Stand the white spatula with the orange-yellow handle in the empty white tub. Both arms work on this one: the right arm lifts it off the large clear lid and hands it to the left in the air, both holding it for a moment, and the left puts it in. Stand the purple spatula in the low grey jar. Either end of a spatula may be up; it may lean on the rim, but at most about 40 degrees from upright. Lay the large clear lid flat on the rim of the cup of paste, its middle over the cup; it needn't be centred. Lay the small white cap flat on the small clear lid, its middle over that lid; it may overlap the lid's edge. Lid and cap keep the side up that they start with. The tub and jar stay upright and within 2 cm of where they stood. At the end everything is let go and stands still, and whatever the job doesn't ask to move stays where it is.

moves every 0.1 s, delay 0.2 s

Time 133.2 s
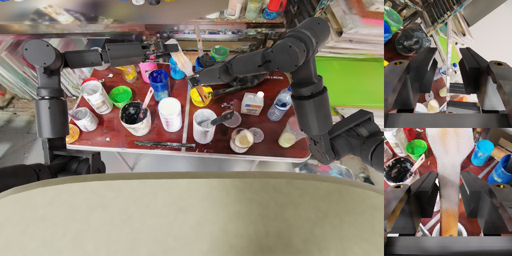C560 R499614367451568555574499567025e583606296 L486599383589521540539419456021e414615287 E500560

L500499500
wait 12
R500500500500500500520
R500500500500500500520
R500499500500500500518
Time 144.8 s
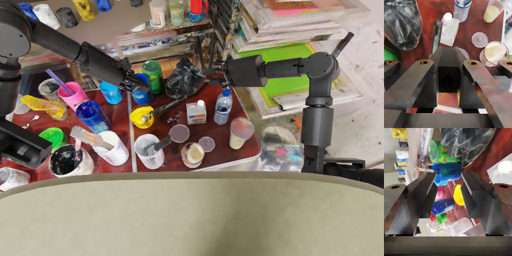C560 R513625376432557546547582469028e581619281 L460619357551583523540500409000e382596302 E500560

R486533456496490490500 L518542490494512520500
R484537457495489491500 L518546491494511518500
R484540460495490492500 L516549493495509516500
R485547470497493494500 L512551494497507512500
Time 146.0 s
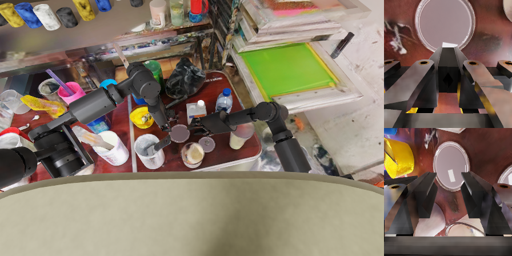C560 R498678349438575524571566476028e581627266 L472682351514599501516499401000e409601302 E500560

L500503500
hold
hold
hold
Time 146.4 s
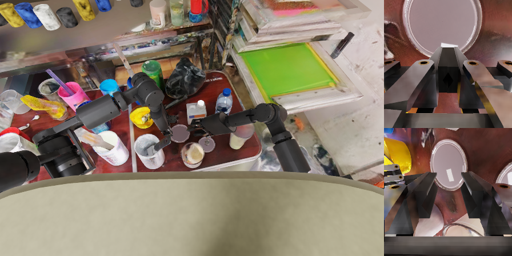C560 R498679349438575523571566475028e581627266 L473689351514599501517499401000e411603301 E500560

L500501501
L499502502
L499502502
L499502502
L499502502
L499502502e505502497
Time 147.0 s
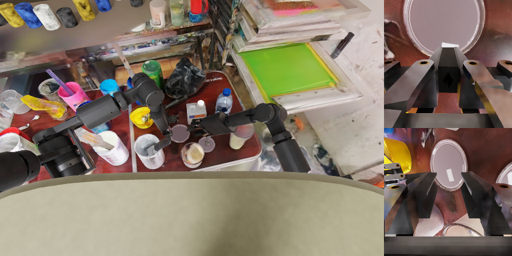C560 R498679349438575523571566475028e581627266 L472690352514599501516499401000e411603301 E500560

L500502502501500501500e506502497
L500503501
hold
L500502500
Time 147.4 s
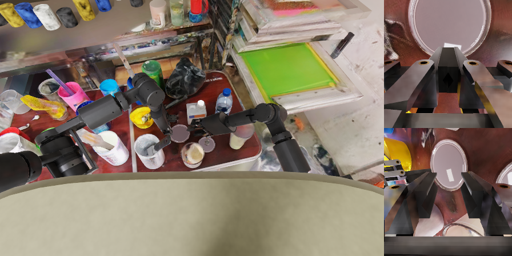C560 R498679349438575523571566475028e581627266 L472691353514599502516500401000e412603300 E500560

L500503500
L500502500
L500502500
L500503500
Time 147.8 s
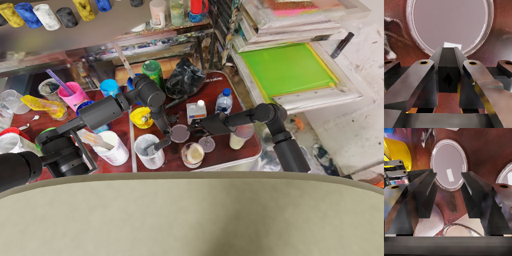C560 R498679349438575523571566475028e581627266 L472692353513599502516500401000e412603300 E500560

L500502500
L500502500
L500503500
L500502500
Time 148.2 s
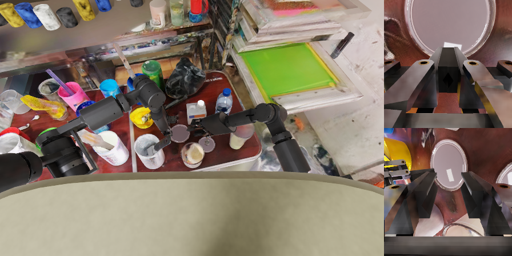C560 R498678349438575523571566475028e581627266 L472693353513599502516500401000e413604300 E500560

hold
hold
L500499500
L500498500
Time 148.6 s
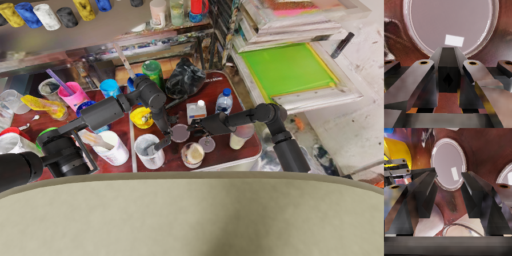C560 R498678349438575523571566475028e581627266 L472694353513599502516500401000e413604300 E500560

L499498499
hold
L497501499
L494502499
L492501499
L492500499500500498500
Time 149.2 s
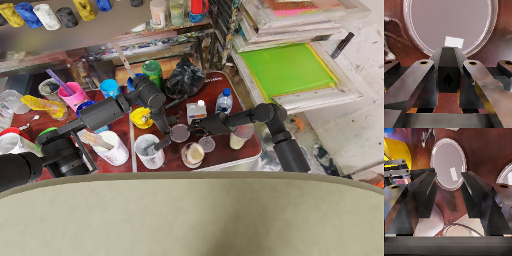C560 R498678349438575523571566475028e581627266 L472694353514599503516500401000e412604300 E500560

L492500498501500492500
L492501498502500488500
L494502498501499493500
L498501499
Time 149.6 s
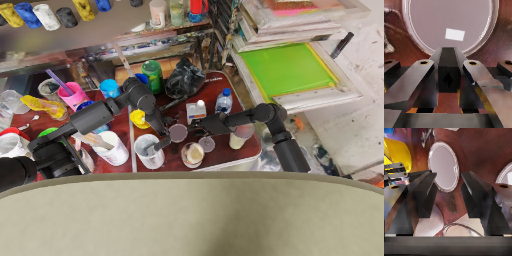C560 R498678349438575523571566475028e581627266 L468694353521598504515501401000e405608297 E500560

hold
hold
R493506502
R486513504500499500500
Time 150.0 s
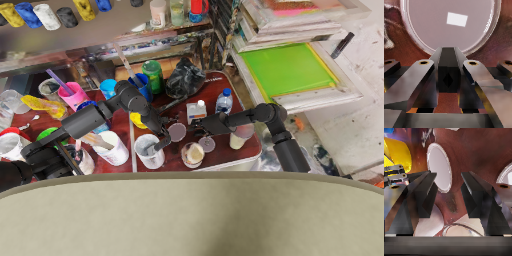C560 R498678349438575523571566475028e580627266 L468694353526596505516501401000e400610295 E500560

R485514504
R486513504
R488511504
R490509503e500496507
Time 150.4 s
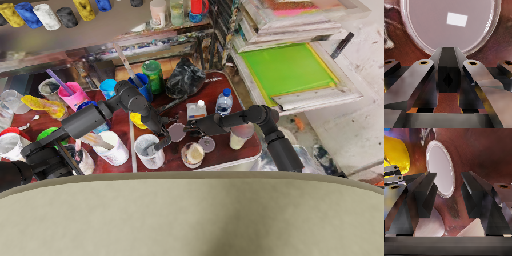C560 R493683350437574523571567476028e578626267 L468694353526596505516501401000e400610295 E500560

R492508503e502496508
R492508503
R495505502500500500472
R498500500500500500472
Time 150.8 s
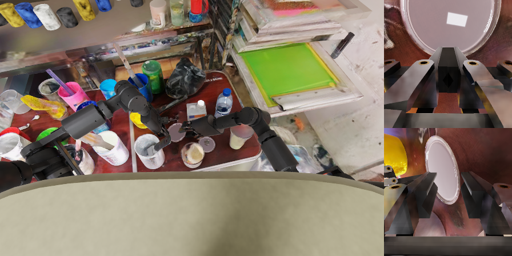C560 R488688352437574523571567476028e576624270 L468694353526596505516501401000e400610295 E500560

R500499500500500500485
R500499500500500500491
R500499500500500500491
R500500500499501500491
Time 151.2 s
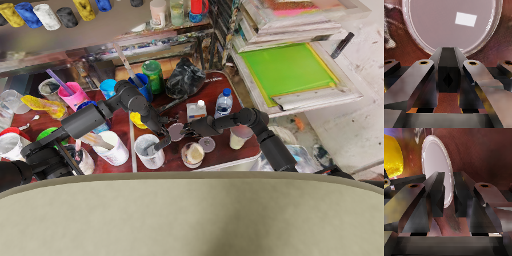C560 R488689352438575523571566477009e576624270 L468694353526597505516501401000e400610295 E500560

hold
hold
hold
hold
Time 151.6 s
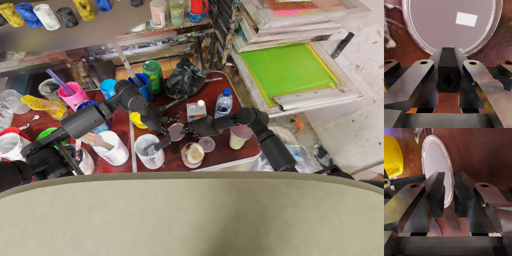C560 R488689352438575523571566477009e576624270 L468694353526597505516501401000e400610295 E500560

L499486498
L499471497
R500483500502501504492 L498459498
R500468499503502507492 L497450499
R502463495503503509494 L496448501500501500522
R504464491504504510500e518512477 L494448503500501500522
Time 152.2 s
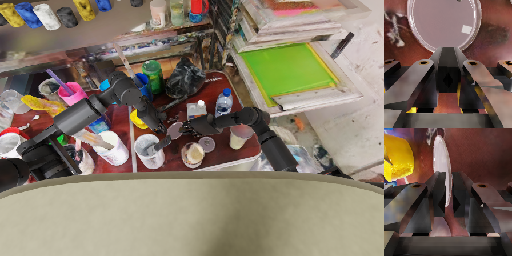C560 R487683352435571525568570477006e577625268 L467681351525597504516500401000e398608297 E500560

R512467476507507515500e529520448 L494448503500500500519
R520470461510509519500 L495449503
R525477450510510521497 L496459502
R527480447511510522497 L497468502e505488507
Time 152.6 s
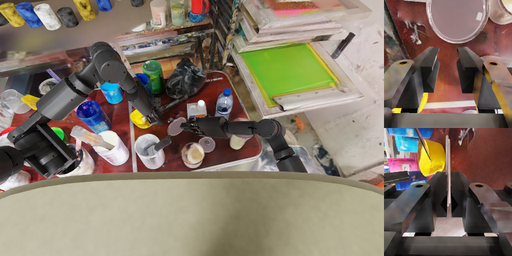C560 R490666346424554537550584479004e586631251 L464658352525597504516500401021e397600303 E500560

R531497448512512522497 L498483501e504495503
R526512454508510520497 L500495500
R526514467506511516497e467481442
R528520473507513515497e456482459
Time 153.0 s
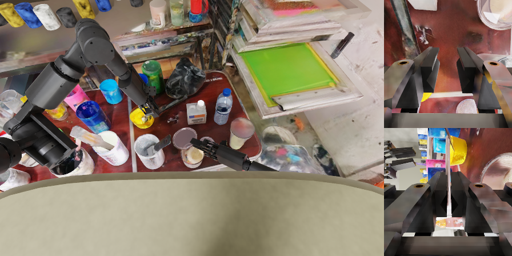C560 R500661325418522553522597492004e598631217 L463647353525597504516500401021e397596306 E500560

R525526474507512515497
R513514486503506509497
R503502498499502503497
hold
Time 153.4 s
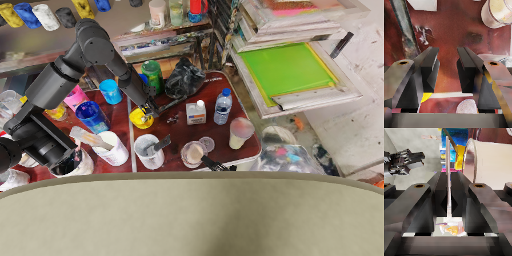C560 R510670313424501565502600501004e585626203 L463647353525597504516500401021e397596306 E500560

hold
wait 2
R500503500
R500507500501499499497
R500509499
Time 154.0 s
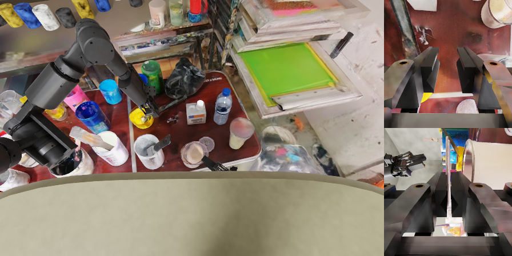C560 R510671313425500566500600501004e584626203 L463647353525597504516500401021e397596306 E500560

R500509500
R500509500
R500508500
R500504499
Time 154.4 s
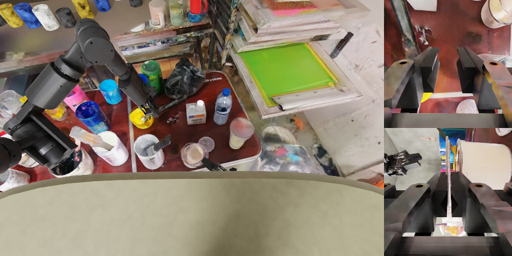C560 R510675313424500565501600501004e584627205 L463647353525597504516500401021e397596306 E500560

hold
hold
hold
R500499500500500500521
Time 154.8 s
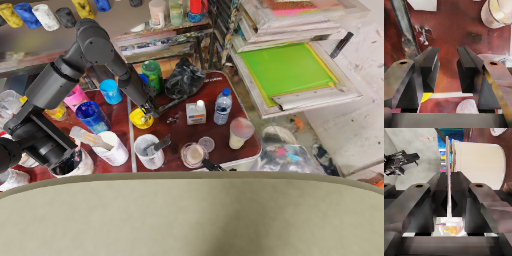C560 R510676313424500565501600501004e583628207 L463647353525597504516500401021e397596306 E500560

R500499500500500500521
R500499500500500500518
hold
hold
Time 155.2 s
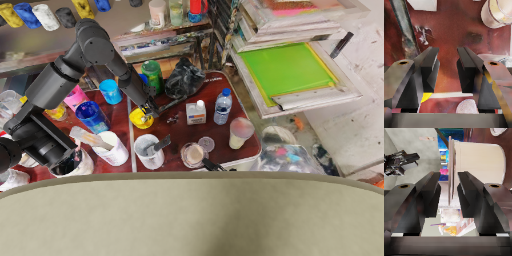C560 R510676313424500565501600501021e584628207 L463647353525597504516500401021e397596306 E500560

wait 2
R509499493
R518499485
R523493479500500500521
R525486477500500500521
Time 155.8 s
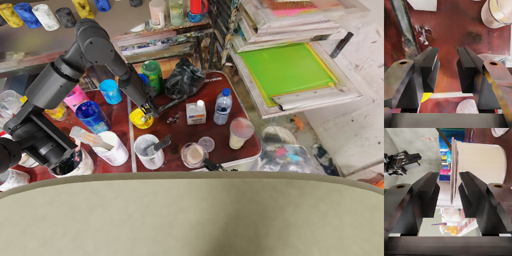C560 R512676311424499565501600502023e585627205 L463647353525597504516500401021e397596306 E500560

R527482476499500499514
R527479476
R515488485
R503498496
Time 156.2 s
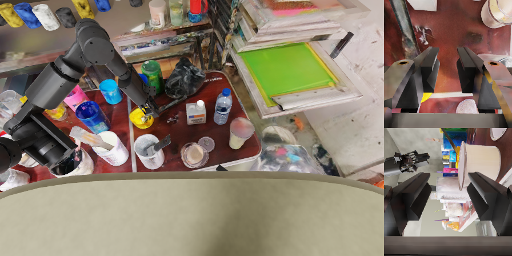C560 R523669302424500565501600501043e592623194 L463647353525597504516500401021e397596306 E500560

hold
hold
hold
hold
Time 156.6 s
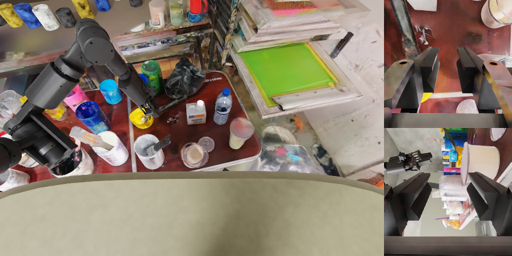C560 R526667299424501565502600501043e595621190 L463647353525597504516500401021e397596306 E500560

hold
hold
hold
hold
